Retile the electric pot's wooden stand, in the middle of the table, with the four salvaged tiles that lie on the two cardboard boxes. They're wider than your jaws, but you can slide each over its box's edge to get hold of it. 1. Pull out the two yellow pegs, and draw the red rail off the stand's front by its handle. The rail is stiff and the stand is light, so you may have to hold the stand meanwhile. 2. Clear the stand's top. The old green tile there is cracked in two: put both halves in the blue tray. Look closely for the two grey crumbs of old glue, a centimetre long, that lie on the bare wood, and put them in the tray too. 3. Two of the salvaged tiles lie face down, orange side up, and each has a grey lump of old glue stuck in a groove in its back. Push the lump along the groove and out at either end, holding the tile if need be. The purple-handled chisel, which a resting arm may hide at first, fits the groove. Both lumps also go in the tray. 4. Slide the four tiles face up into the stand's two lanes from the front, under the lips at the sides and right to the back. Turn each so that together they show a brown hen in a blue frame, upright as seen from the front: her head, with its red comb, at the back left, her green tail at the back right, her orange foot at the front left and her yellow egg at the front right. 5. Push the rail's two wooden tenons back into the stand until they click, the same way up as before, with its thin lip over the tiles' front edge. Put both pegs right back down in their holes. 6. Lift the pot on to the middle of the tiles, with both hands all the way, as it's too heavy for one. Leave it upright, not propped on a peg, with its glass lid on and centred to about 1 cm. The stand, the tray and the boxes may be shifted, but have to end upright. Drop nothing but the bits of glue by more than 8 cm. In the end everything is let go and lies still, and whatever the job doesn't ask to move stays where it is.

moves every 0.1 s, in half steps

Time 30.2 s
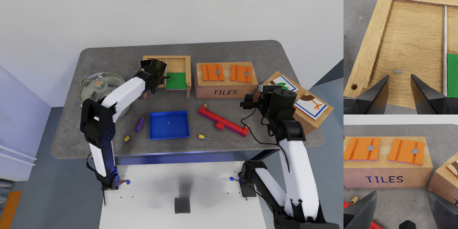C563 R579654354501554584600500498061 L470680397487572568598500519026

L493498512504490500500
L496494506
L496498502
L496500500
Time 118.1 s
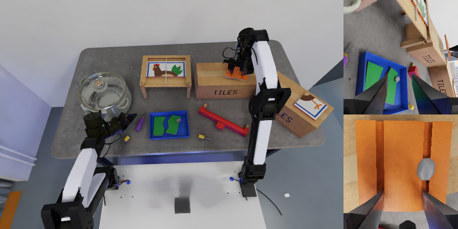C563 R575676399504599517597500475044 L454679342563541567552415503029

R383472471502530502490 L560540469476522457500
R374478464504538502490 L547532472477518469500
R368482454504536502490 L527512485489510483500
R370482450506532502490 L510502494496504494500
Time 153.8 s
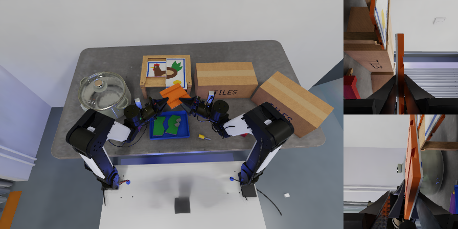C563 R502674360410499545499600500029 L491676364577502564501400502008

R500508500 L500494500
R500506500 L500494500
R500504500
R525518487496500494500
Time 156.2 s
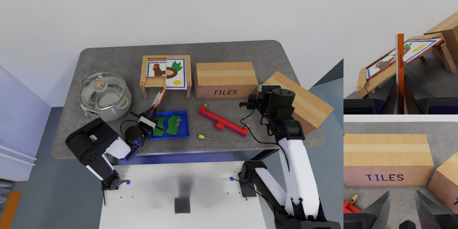C563 R579655354501555583600500499029 L476678356535497594582549471008

R500490500 L486518507522476587493
R500490500 L487520511518476587493
R500494500 L491518514514478585493
L495516516510480579493
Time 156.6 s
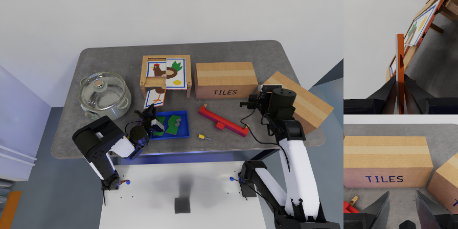C563 R579654354501554584600500498029 L473680359520499598543590493008

L497520516507484574493
L499520512503488558493
L502518510502492544493
L502514504501496524493
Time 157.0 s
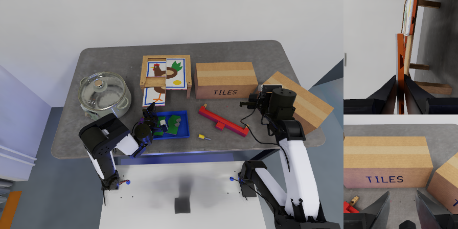C563 R579654354501554584600500498029 L473682362513500599513599498008

L502508500500498510493
L502504498
L502506498
L502506498
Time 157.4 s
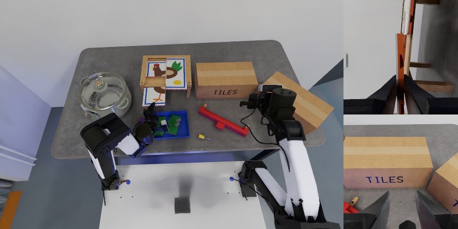C563 R579654354501554584600500498029 L473682362512500599509600499008

L502506498
L500506498
L500506498
L500504498
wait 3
L497500516498500498493
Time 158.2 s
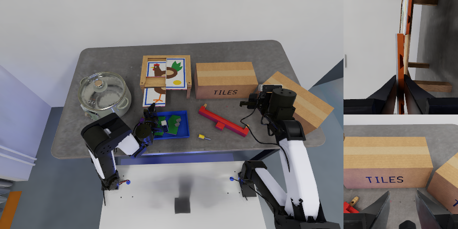C563 R579654354501554584600500498029 L473683362512501599509600498008

L496502534498500496493
L498502538498500494493
L503504530
L503506522500502496493
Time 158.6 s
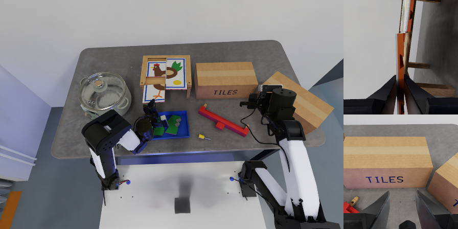C563 R579654354501554584600500498029 L472684368511502599512599497008

L499508518500502496493
L497502518
L495506518
L495508520498502504493
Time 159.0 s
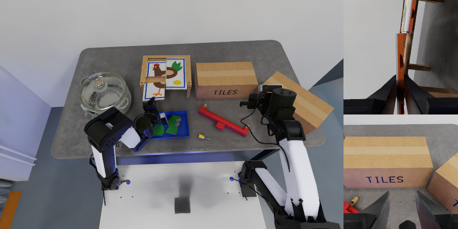C563 R579654354501554584600500498029 L472684371512500599514599498008

L493508520
L493510522500500510493
L495510522499498516493
L495512524499498520493
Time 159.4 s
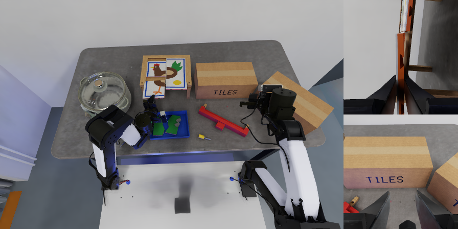C563 R579654354501554584600500498029 L472684375513500599508600499008

L497512524501498520493
L499510530501498516493
L500506534500498510493
L500504536
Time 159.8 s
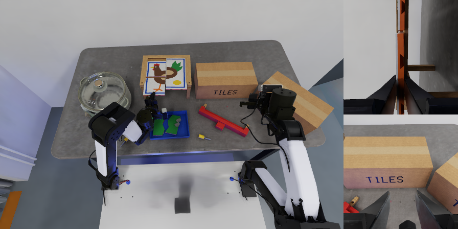C563 R579654354501554584600500498029 L472685380512500599501600499008

L500504534
L501504528
L501504518
L499504514500502502493
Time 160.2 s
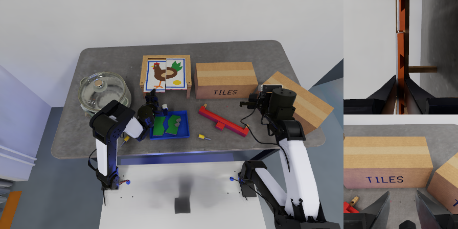C563 R579654354501554584600500498029 L472685385511500599501600499008

L499504516
L501502518
L501502518
L501504518
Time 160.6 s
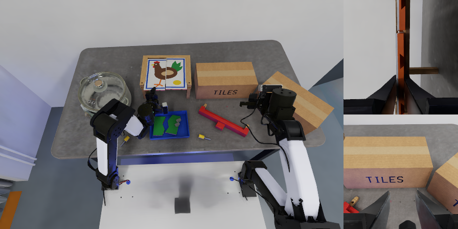C563 R579654354501554584600500498029 L472686388512500599501600500008

L501504514
L502504508
L500502506
L500504504
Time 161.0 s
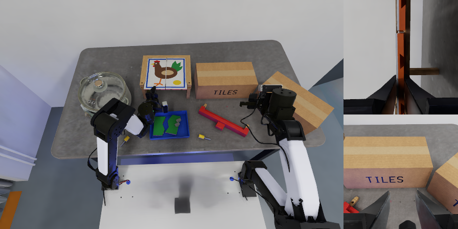C563 R579654354501554584600500498029 L472686389512500599501600500008

L500504504
L500502502
L500504502
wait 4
R496528494489518514507 L502502500500500502519
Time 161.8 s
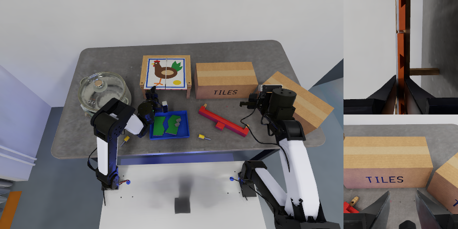C563 R579654354501555584600502497030 L472686389512500599500600500010

R493556488477536527507 L502502500500500502519
R477592483467548530515 L500500490502500500514
R461608480463552528512 L499498482
R451614478469552517519 L499496474
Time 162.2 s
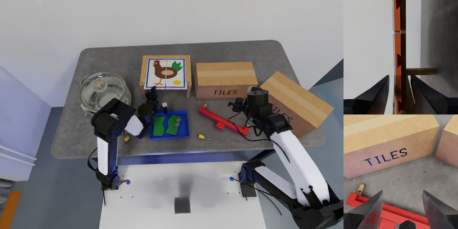C563 R571671351510572569595514471049 L472687387513501599500600499026

R449614476478554507514 L499494472
R447612470492546496511 L499496470500498496500
R444610465503540486505 L497504470496498496500
R452598464513526481500 L490508463485498485500
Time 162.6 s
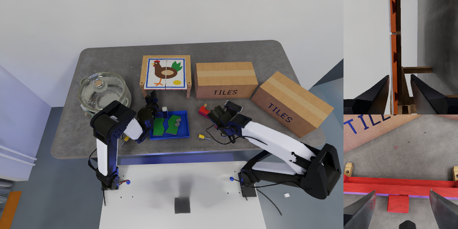C563 R558695345528576559587506450063 L472688381513504599501600496026

R460586466519518481500 L480512459477500477500
R471564471519508483500 L454498458466496458500
R481548477515504483500 L430484459458490446500
R494522490511502488500 L412466460457482434500
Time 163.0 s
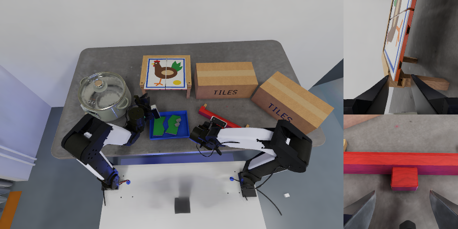C563 R551708339537568563585502448064 L461683374512519597528594478026

R504504498506502494500 L408468456455478428500
R508494502504500494500 L408464452459470426500
R510496500502500494500 L412460448461466426500
R510496498502500494500 L419454442467462426500
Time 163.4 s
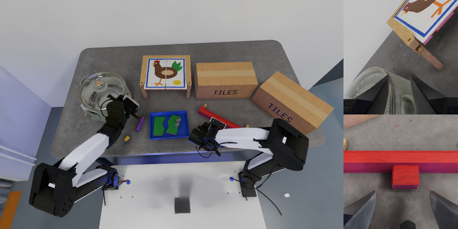C563 R551708339538567564585503447064 L443673365505536593571564471026

R510496498502500494500 L423454438469460429500
R506496500 L427454437475456431500
R504498500 L431450435479452433500
L437450437485454439500
